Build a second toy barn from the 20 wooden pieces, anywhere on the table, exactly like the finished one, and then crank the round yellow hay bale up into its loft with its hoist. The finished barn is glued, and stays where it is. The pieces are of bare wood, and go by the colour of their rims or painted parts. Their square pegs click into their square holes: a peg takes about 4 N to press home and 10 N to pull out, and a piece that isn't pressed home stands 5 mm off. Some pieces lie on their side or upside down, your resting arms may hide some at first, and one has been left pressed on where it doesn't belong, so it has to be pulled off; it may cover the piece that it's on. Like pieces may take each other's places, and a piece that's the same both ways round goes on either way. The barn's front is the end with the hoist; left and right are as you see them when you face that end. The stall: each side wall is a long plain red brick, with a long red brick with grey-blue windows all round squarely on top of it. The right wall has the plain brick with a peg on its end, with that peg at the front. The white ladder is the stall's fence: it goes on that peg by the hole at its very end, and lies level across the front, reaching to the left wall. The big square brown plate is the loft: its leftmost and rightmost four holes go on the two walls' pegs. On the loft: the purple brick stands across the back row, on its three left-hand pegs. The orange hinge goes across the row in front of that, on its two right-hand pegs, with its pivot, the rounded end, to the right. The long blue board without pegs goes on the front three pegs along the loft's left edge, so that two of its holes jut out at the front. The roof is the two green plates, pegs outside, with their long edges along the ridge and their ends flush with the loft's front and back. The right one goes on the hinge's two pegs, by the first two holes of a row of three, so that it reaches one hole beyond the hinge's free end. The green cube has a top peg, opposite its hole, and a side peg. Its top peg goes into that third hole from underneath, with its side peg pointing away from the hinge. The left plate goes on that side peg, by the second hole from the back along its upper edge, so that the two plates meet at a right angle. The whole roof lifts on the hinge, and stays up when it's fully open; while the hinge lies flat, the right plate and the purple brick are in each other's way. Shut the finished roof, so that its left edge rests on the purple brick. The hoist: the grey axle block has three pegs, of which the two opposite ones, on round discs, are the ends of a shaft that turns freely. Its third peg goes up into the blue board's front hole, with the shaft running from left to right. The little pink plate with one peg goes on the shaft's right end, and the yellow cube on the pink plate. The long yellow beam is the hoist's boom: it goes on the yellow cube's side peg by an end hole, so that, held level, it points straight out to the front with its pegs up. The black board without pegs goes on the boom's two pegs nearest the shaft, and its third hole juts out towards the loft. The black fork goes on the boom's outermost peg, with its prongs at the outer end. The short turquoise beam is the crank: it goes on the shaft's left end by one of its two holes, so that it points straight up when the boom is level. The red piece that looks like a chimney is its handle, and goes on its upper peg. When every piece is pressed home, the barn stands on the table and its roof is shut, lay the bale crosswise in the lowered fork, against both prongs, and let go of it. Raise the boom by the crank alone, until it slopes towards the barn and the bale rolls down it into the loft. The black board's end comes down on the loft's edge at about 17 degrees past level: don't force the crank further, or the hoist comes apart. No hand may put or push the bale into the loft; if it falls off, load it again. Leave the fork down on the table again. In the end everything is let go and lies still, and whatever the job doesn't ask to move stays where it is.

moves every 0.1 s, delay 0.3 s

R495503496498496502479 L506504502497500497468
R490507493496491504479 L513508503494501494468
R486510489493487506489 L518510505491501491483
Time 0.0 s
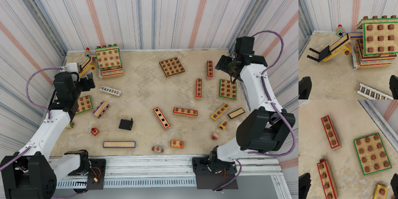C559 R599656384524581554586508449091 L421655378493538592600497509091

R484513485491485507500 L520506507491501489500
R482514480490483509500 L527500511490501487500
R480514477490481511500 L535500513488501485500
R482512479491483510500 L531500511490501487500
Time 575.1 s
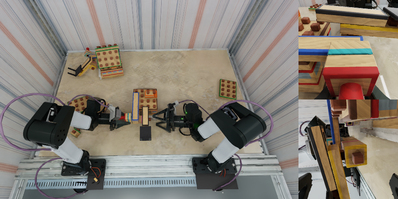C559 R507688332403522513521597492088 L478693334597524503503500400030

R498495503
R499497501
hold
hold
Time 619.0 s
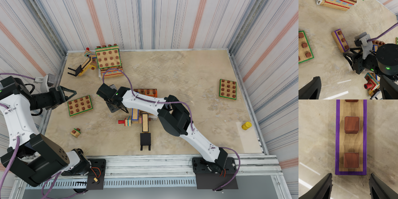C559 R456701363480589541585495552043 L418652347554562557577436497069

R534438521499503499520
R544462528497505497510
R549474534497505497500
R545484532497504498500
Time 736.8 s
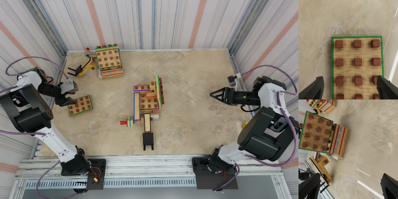C559 R575664352424553538563573525069 L402691365547587518535500406062

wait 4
L502507497
L504512494501500501500
L506516491
L506514492504500502500
L505510498506500503500
L504508503506500503500
L503507506505500503500
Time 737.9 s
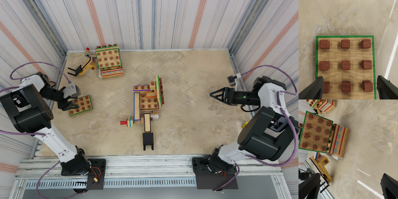C559 R575664352424553538563573525069 L405697359549586514535495407062

L504506508504500503500
L504505508504500502500
L505504509503500502500
L504502509503499502500
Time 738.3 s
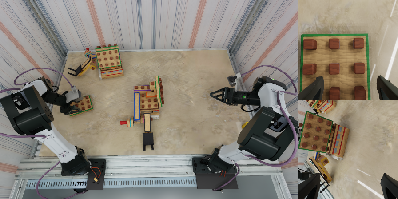C559 R575664352424553538563573525069 L406701357548586515535497406062

L505502508502499501500
L506504506
L505503505
L504502505
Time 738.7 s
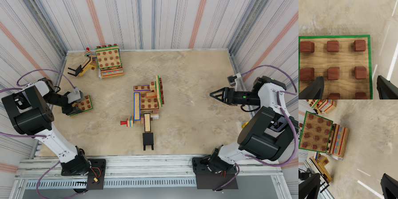C559 R575664352424553538563573525069 L408703358548587516535498406062

L504501505
L504501505
L504501505
L504501505
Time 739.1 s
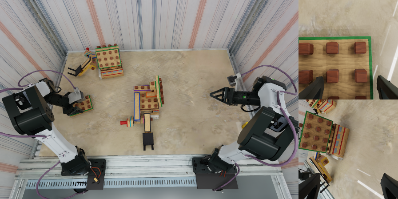C559 R575664352424553538563573525069 L408703358548586517535499406062

L503501504
L502501502
L501501502
hold
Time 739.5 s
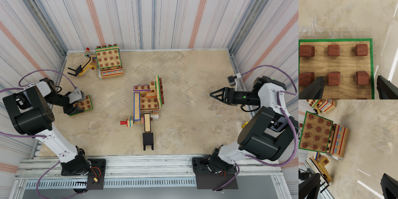C559 R575664352424553538563573525069 L409703359547586517536499407062

L500501501499501500460
L500501500499501500460
L499501499499501500460
L498501499499500500460
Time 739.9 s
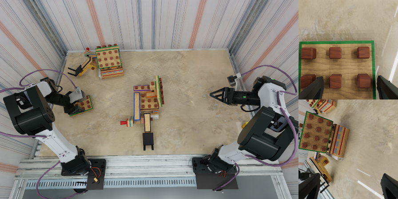C559 R575664352424552538563573525069 L409703360547586518536500407045

L498501499499500500460
L498501499
hold
hold
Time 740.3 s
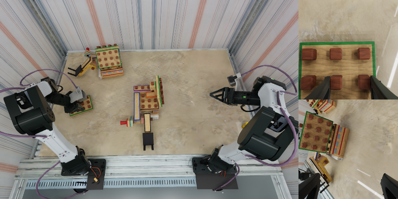C559 R575664352424552538563573525069 L410703360547586518535500406045

hold
L502488496498500499490
L504475493496500498490
L504466495497499499490
L503460499
L504462501500498502490
L504464503499496504490
L507471505497494505490
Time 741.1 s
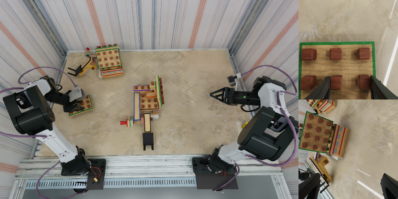C559 R575664352424552538563573525069 L410699359549586514535495407045

L509476506496492505490
L512478508494488506490
L514477510493485508490
L519474515492481510490
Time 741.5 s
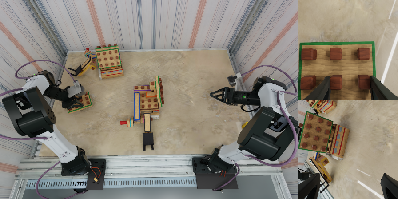C559 R575664352424552538563573525069 L412693361547588513538493408045

L524472518492478512490
L528470519493475513490
L530469519495473513490
L520472514498476511490
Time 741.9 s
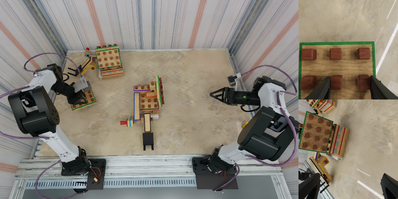C559 R575664352424552538563573525069 L419690365539592508549487414045

L519471514500476510490
L521470514502475510490
L519470514504478510490
L526469514506478508490
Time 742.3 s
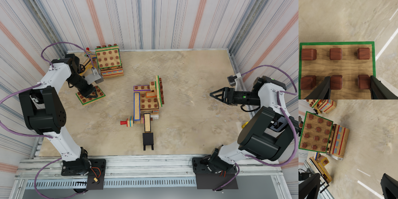C559 R575664352424552538563573525069 L431686369528596506564486425045

L527468513507477508490
L523467513508478507490
L526465513511477506490
L527464512512476505490
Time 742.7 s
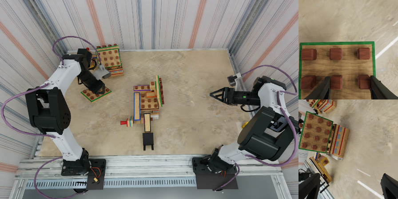C559 R575664352424552538563573525069 L440682372519598508577491437045

L524465510512477504490
L528461510514477502490
L529459510515476501490
L526460509515478500490
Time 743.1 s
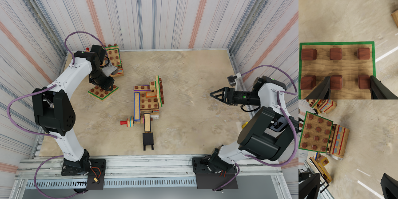C559 R575664352424552538563573525069 L452678373512598513587496450045

L528458508517478498490
L528458506517477497490
L525459506517478497490
L528455505518478495490
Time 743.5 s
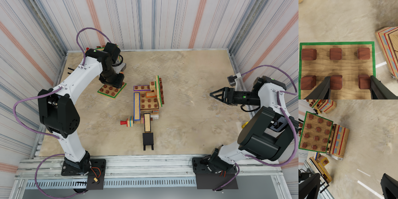C559 R575664352424552538563573525069 L463672373508598521594500465045

L529453504519478493490
L525456504518479493490
L526455501518480491490
L525454500518480490490
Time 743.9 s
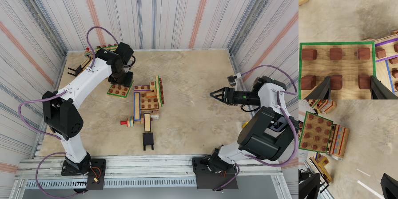C559 R575664352424552538563573525069 L475667372505596529598501480045

L524455500518481490490
L514459504516485491490
L510461505516487491490
L508463505515489492490
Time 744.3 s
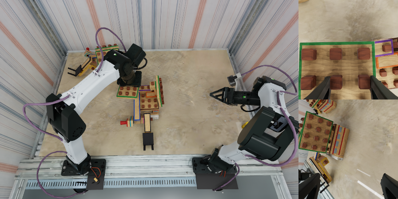C559 R575664352424552538563573525069 L485662368506593536600497493045

L509462505515490492490
L511460504515492492490
L507462506515494492490
L504467508514495493490
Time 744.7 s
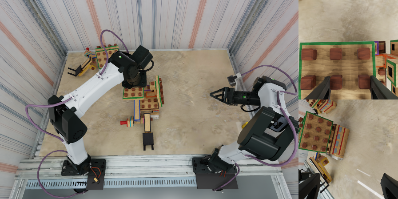C559 R575664352424552538563573525069 L489660366506592540600494500045

L503471509513496494490
L504473509513496494490
L504477509513497494490
L502480509512497495490
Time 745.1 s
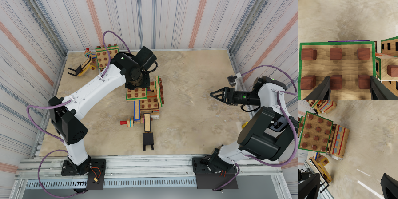C559 R575664352424552538563573525069 L492658365507591542600492502045

L501481510512497495490
L501479510512497495490
L501477511513497495490
L501475511513497494490
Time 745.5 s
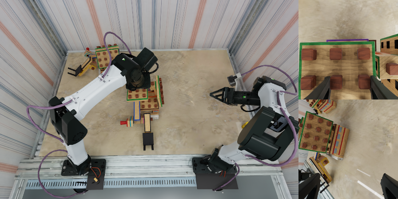C559 R575664352424552538563573525069 L492659364507591541600492502045

L501475511513497494490
L501474511513497494490
L501474511513497494490
L502477511511497495490
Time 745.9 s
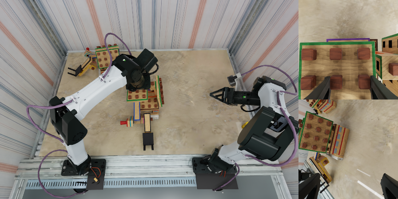C559 R575664352424552538563573525069 L492660364507591541600492502045

L503484509508498496490
L504493507505499498490
L504499505
L502500502
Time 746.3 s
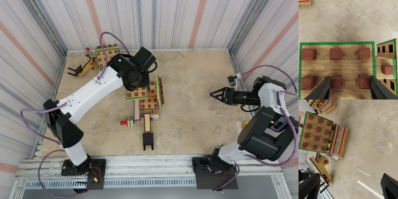C559 R575664352424552538563573525069 L492653366509586550599488503045

L501502501
L500502500
L500503499
L500503499
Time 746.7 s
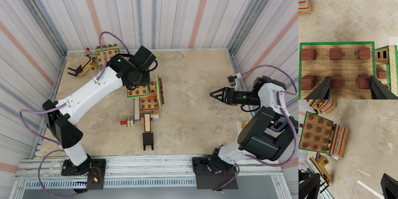C559 R575664352424552538563573525069 L493652367510585552599487503045

L500503499
L500502499
L500502500
L500502500
hold
hold
L500502499
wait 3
L507501499498500500490
L513501498498499501490
L517500498
L514499499
L508498500
L505496502
L506495503500498500490
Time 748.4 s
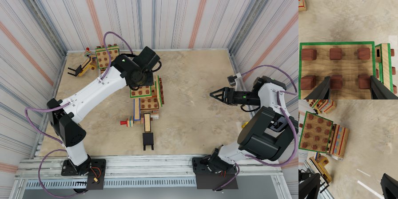C559 R575664352424552538563573525069 L498653367511585551599486502045

L508497502
L505498501
L505501502
L504503502
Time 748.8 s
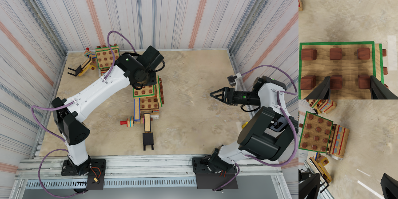C559 R575664352424552538563573525069 L500652367511585551599485503045

L503503502
L502501502
L501500502
L501499502
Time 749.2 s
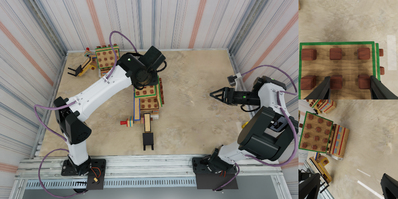C559 R575664352424552538563573525069 L501653367511586551599485503045

L501499502
L501499502
hold
hold
hold
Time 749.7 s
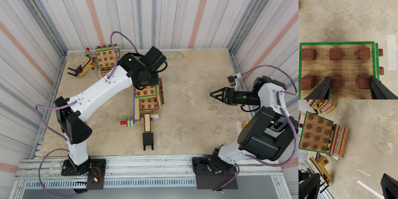C559 R575664352424552538563573525069 L502653367511585551599485503045

hold
hold
hold
hold
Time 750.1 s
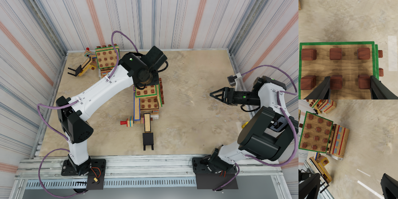C559 R575664352424552538563573525069 L501653367510585551599486504045

hold
L501501501
L501502501501501499490
L501503501
L501504501
L501506500
L501507500
L501504500
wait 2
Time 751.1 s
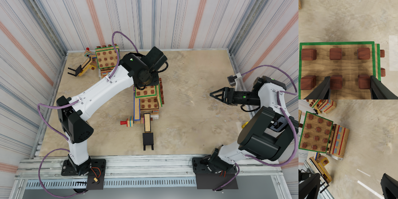C559 R575664352424552538563573525069 L501654368509586551599487504045

hold
L500507497498501501490
L499513494495501503490
L497521490492502505490
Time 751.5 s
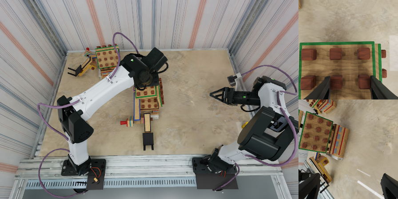C559 R575664352424552538563573525069 L501655368509586550599487504045

L496530486489502507490
L495538482486503508490
L493545478483503510490
L491555473479504513490
L489564468476504515490
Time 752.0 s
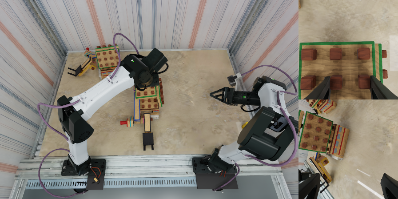C559 R575664352424552538563573525069 L501656368509586550599487504045

L488563468476504515490
L488561468476504515490
L485560468476504515490
L485560468476504515490
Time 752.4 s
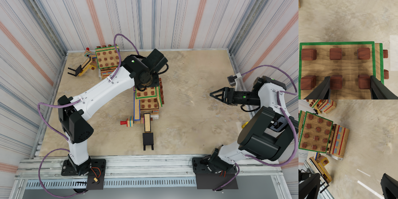C559 R575664352424552538563573525069 L502657368509586551599487504045

L485560468476504515490
L485560468476504515490
L488550474480503513490
L491541480484503510490
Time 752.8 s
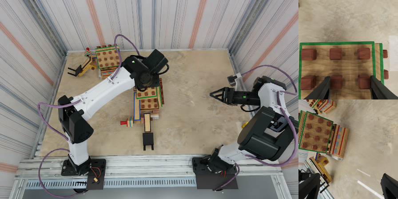C559 R575664352424552538563573525069 L502657368509586551599487504045

L493530486488502508490
L495520491492501505490
L497510496496500502490
L499499501500500499490
L499495501501500499490
L499491502502499498490
L499491502
L499491502
L499491502
L499491502
L499494501501500499490
L499497500500500499490
L499498500
L499498500
L500498499
L500498499
L500498499
L500498500
L500498499
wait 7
L501500501501501493490
L502500503502502487490
L500501503501502483490
L499502504500503483490
L499502504500503483490
L499502503501503483490
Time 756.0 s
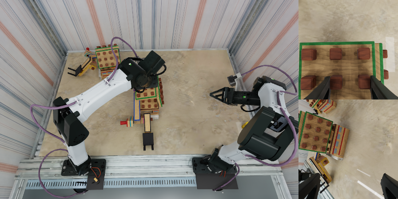C559 R575664352424552538563573525069 L500657367515584552598480504045

L499502503501503483490
L499502503501503483490
L499502503501503483490
L499502503501503483490
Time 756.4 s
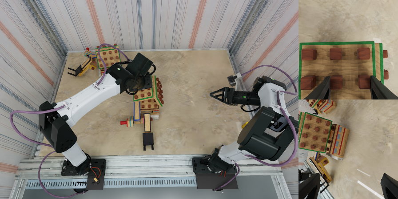C559 R575664352424552538563573525069 L497659367527581553594466504045

L498502503501503482490
L498503503501503482490
L498503503502503482490
L499502503502503483490
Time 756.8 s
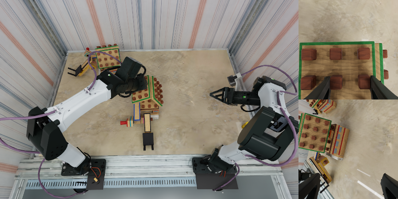C559 R575664352424552538563573525069 L493661367538576553588453503045

L499502503501502484490
L499502503501502484490
L501500503501502487490
L502500502501502490490
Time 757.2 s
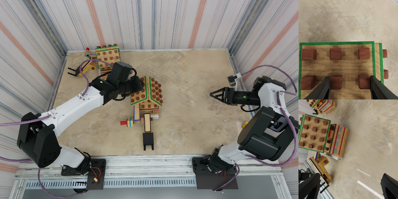C559 R575664352424552538563573525069 L490664367549569554580441503045

L502500502500502493490
L501502501500502494490
L500503501499502494490
L498504501499501495490
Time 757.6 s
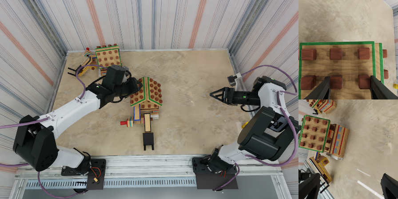C559 R575664352424552538563573525069 L489666367554564554576435503045

L499504501499501496490
L500503501499501497490
L500502501499501498490
L500502501
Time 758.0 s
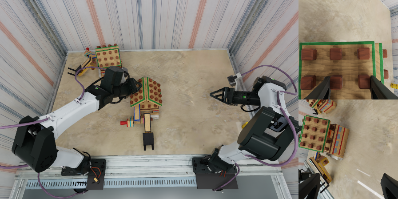C559 R575664352424552538563573525069 L488667367556563554573432503045

L500502501
L500502501
L501502501
hold
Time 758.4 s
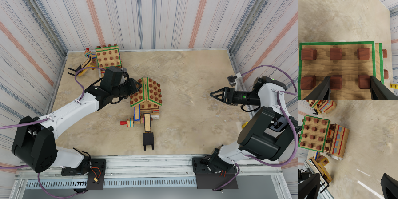C559 R575664352424552538563573525069 L488667367556562554573432503045

hold
hold
hold
hold
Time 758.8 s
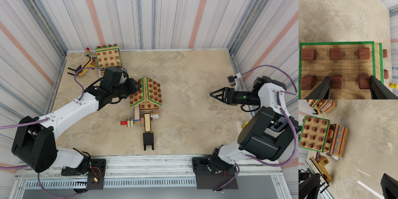C559 R575664352424552538563573525069 L488667367557562554572431503045

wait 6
L501501500500501499514
L501501500500501499513
L501501500500501500512
L499504499
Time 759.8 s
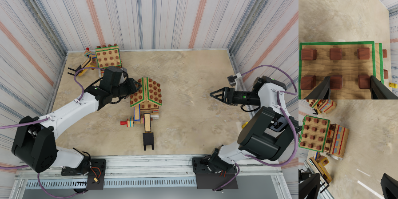C559 R575664352424552538563573525069 L488667367557562554572431503045

L498505499
L498505499
R499485498498501500488 L492501492498499503500
R499471496495501501488 L486498486497499504500
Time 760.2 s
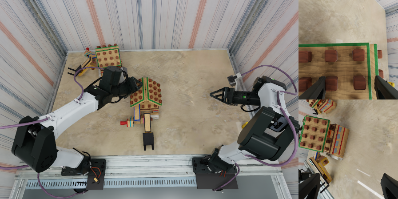C559 R575664352424552538563573525069 L489666367559560554571429501057

R500472494490502497493 L483495484497500504500
R501482490484503493500 L480491483498500504500
R502508484477506489500 L479493487500502505500
R504525482474507486500 L480498488500503506500
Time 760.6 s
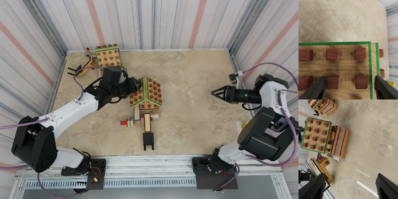C559 R576660353425553539564572526058 L488666367559561553571430502057

R506534481474508484500 L476505489499505508500
R509538481475510482500 L474509489498507510500
R513540482477511480500 L466512488497509512500
R516539485479512478500 L462513486497512513500
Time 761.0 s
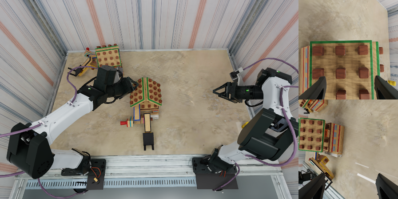C559 R577661351432566531571570507058 L483664365557563553573432502057

R518534487483512479500 L458511483497513513513
R519530489485512479500 L457509480496515512513
R519525491489511481500 L462506479496515510507
R519522492490511481500 L463501476497516507500
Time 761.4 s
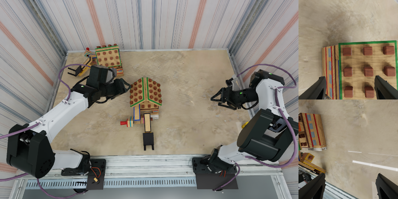C559 R579673346445581519580558486058 L470669365553570548580440500063

R519522492491512480500 L465497475498516505500
R518520492492511481500 L467494475498516503500
R520519492492512480500 L468490472499516501500
R522518493493513480500 L469487469500516499500
